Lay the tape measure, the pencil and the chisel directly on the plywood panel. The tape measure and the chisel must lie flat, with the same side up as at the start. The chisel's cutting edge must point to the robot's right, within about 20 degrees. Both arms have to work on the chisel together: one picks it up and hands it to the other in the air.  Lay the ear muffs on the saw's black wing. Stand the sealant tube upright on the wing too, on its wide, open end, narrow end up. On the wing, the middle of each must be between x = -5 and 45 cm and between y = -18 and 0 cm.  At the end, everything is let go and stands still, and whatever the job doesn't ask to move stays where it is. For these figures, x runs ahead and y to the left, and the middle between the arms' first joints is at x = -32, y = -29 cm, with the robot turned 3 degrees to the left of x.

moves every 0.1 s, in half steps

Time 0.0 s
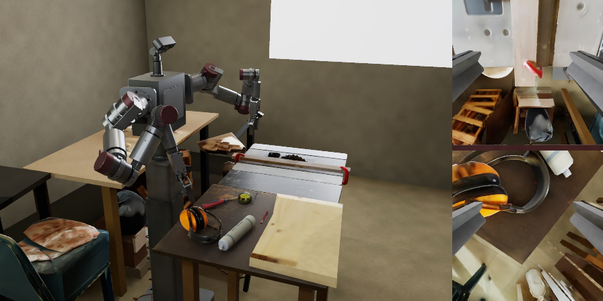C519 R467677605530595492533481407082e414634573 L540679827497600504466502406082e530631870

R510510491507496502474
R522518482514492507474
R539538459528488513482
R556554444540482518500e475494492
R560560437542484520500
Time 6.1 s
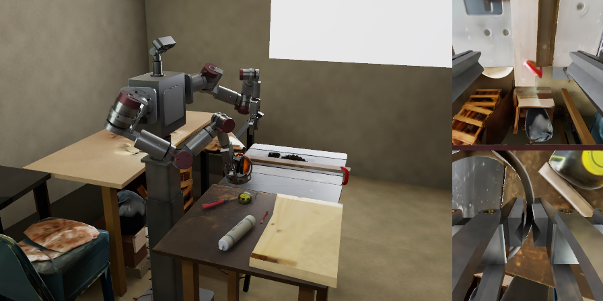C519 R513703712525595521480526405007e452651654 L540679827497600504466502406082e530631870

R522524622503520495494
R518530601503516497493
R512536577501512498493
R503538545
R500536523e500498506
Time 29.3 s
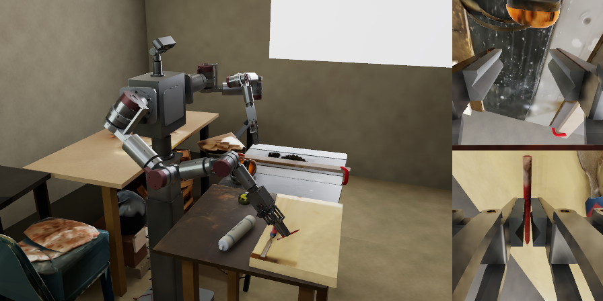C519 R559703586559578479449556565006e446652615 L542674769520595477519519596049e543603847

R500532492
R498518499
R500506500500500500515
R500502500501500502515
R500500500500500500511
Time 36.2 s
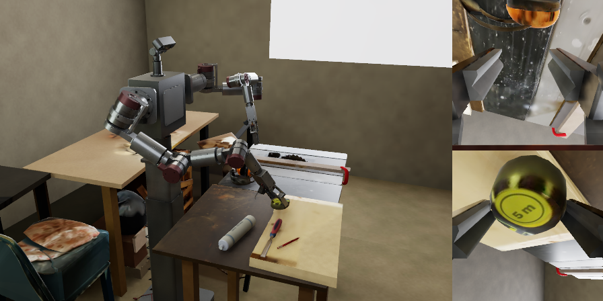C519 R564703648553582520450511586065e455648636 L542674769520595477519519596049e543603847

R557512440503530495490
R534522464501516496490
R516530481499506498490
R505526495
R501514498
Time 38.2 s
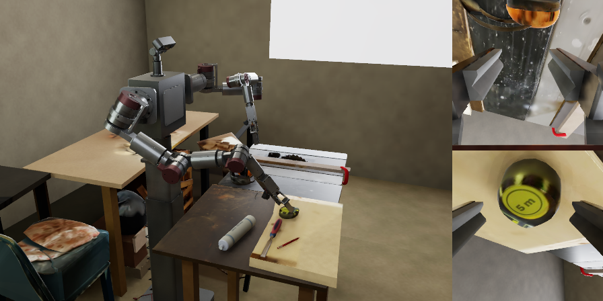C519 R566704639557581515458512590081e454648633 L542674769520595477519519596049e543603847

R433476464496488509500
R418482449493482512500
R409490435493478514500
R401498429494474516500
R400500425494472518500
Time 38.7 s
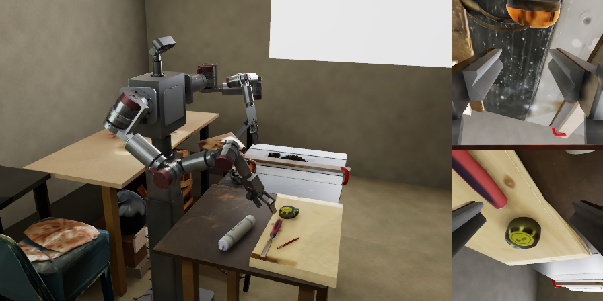C519 R543700625542588521438510578081e450650621 L542674769520595477519519596049e543603847

R397500424494472518500
R401498423496472516500
R399500423498470515500
R411500430499474513500
R420498440499478513500
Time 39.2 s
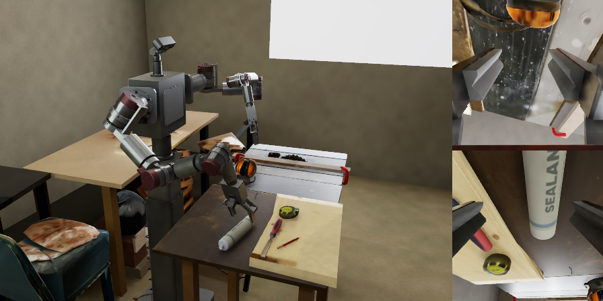C519 R518700607522593528418503557081e446647605 L542674769520595477519519596049e543603847

R444498459500486508500
R467498469499492504500
R484500486
R497500497
hold
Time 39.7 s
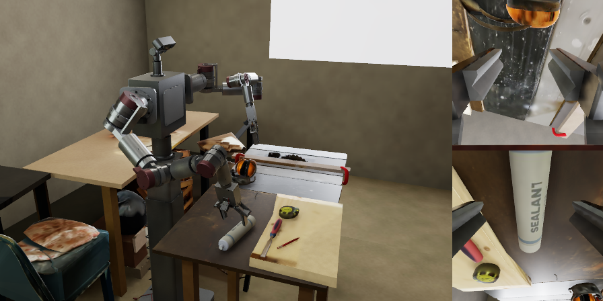C519 R511700602518594529415500552081e443646601 L542674769520595477519519596049e543603847

hold
R497512505504500493500
R498524509509498485500
R495542514510498485491
R497554519510498483491
R501554520506500490493
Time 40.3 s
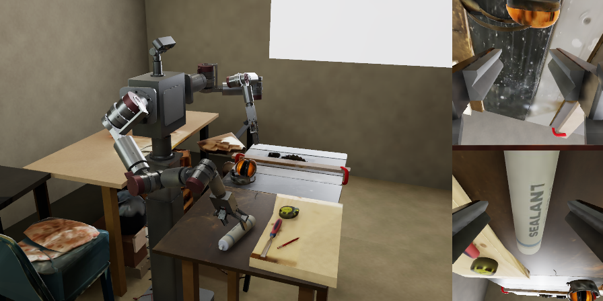C519 R512709605529589536414508551074e434653602 L542674769520595477519519596049e543603847

R503550520
R509538518
R510534516
R507524511
R502514508
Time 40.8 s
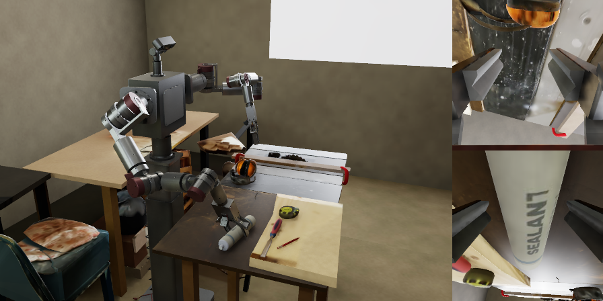C519 R514716609530588536415508552073e433656605 L542674769520595477519519596049e543603847

R501506504500500500460
R501502502500500500460
R500500500500498500460
R500500500500498500460
R500502500500500500460
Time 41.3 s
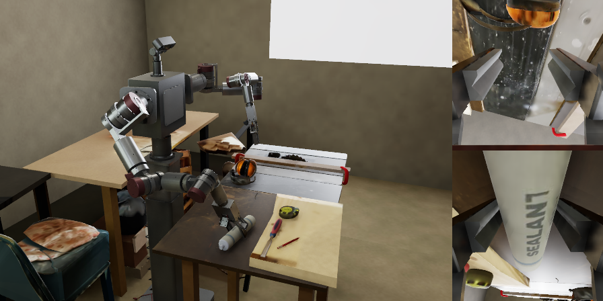C519 R514717609530588536414508551049e433656605 L542674769520595477519519596049e543603847

R498502501500500500460
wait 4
R500490500
R502482501
R506466509498496494490
R509452518497492490490
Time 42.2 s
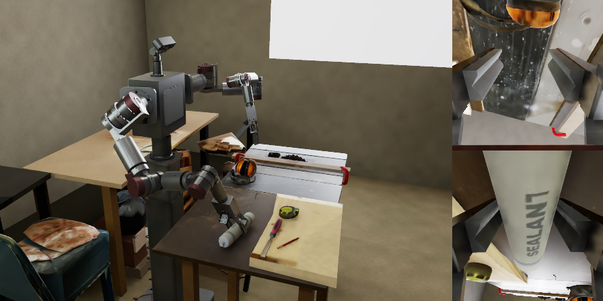C519 R514713611531588536413510549049e433657606 L542674769520595477519519596049e543603847

R516452543492478484490
R524456566487466474490
R532464591483458467490
R536474606480450462490
R536476615477448460490
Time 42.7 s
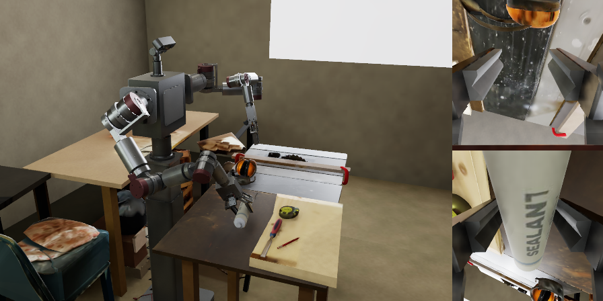C519 R523702631542583536409541511049e432661613 L542674769520595477519519596049e543603847

R538476612475452461490
R538476612473452460490
R538476612471452460490
R536476613469454461490
R537472610468454459490
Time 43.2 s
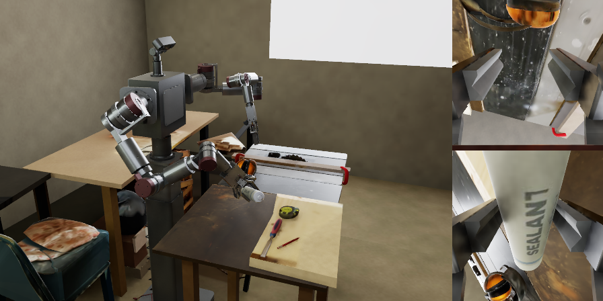C519 R533696661556575536438566458049e431665623 L542674769520595477519519596049e543603847

R537474610467456459490
R538474612465458460490
R538470612463458460490
R540470612462460458490
R540470612460462459490
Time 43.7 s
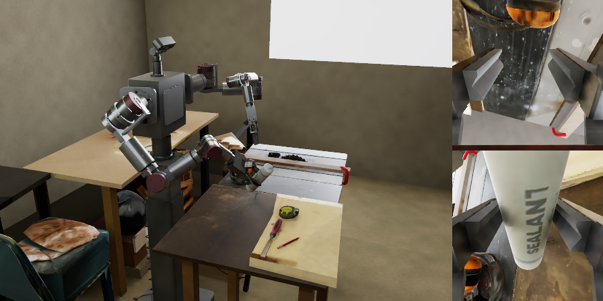C519 R543689690568564536489558419049e434665631 L542674769520595477519519596049e543603847

R538472612458462459490
R540468612458464459490
R540468612456466460490
R539474608457468462490
R539476601461472463490
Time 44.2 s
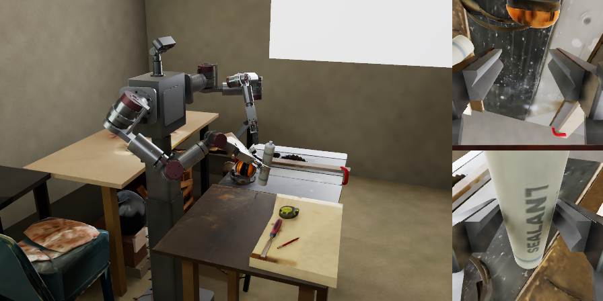C519 R553684718578551536532517407049e443661640 L542674769520595477519519596049e543603847

R539494579472480472490
R539510562481488482490
R533524539489494490490
R527532524
R518530512
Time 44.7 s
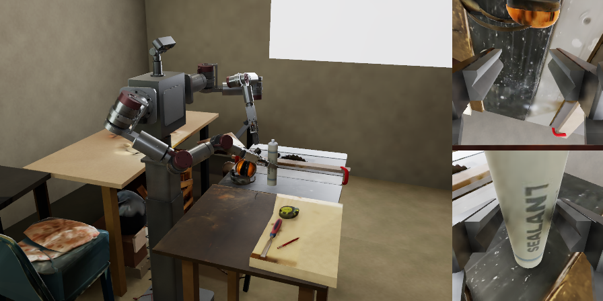C519 R562689729581547536540500409049e448656648 L542674769520595477519519596049e543603847

R510522508
R503514503
R501506502
hold
hold
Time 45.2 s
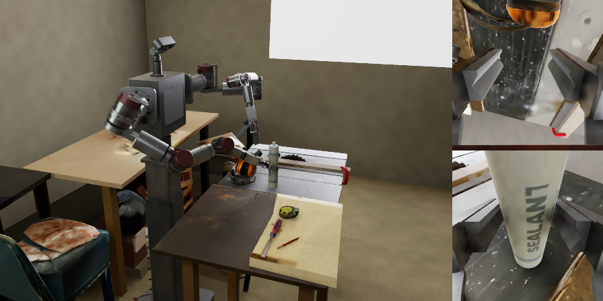C519 R563692730581546536541500409049e448656649 L542674769520595477519519596049e543603847

hold
hold
R501500502500500500534
R500500500500500500534
R500500500500500500530
R500500500500500500512
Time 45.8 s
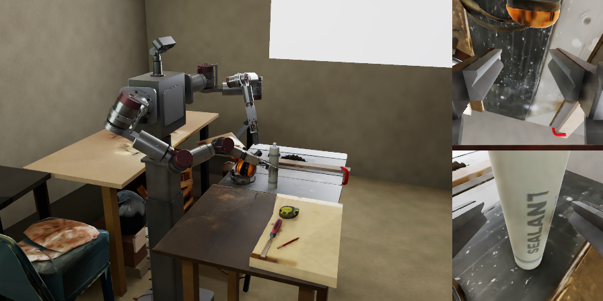C519 R563692730581546536541500409081e448656649 L542674769520595477519519596049e543603847

hold
hold
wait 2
R488494495
R479488489
R457478478
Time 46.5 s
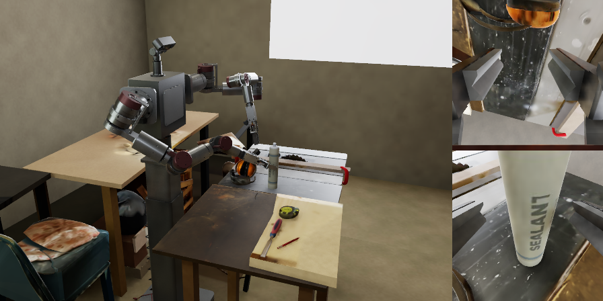C519 R559689729581546537542500409081e447658647 L542674769520595477519519596049e543603847

R440464470
R428452463
R421442459
R442456468
R461470477
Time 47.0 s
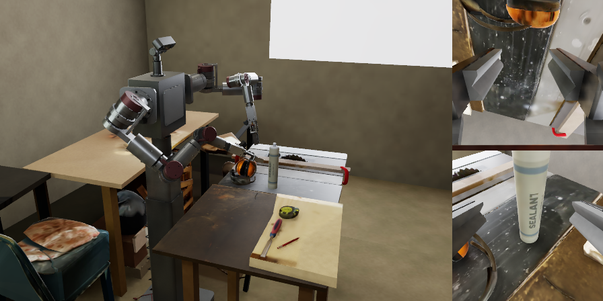C519 R542676721581546537541500409081e441663639 L542674769520595477519519596049e543603847

R480486489
R495498497
hold
hold
hold
